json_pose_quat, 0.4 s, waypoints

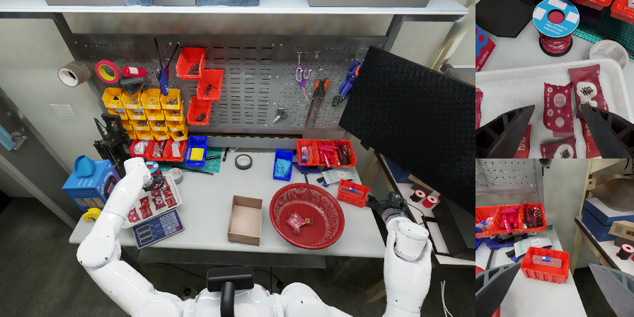R 397 -638 260, 84 -28 -47, -32 -95 0, 77. L 611 394 133, 41 14 -90, 32 -95 0, 52. Camera -126 -18 1120, 67 -3 -74, -6 -100 -2
{"right": {"position": [0.397, -0.638, 0.260], "rotation": [0.082, 0.847, -0.138, 0.507], "gripper": 0.077}, "left": {"position": [0.611, 0.394, 0.133], "rotation": [0.035, -0.962, -0.161, -0.219], "gripper": 0.052}}

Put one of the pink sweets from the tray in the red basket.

{"right": {"position": [0.397, -0.639, 0.260], "rotation": [0.082, 0.847, -0.139, 0.507]}, "left": {"position": [0.613, 0.394, 0.093], "rotation": [0.035, -0.962, -0.162, -0.217]}}
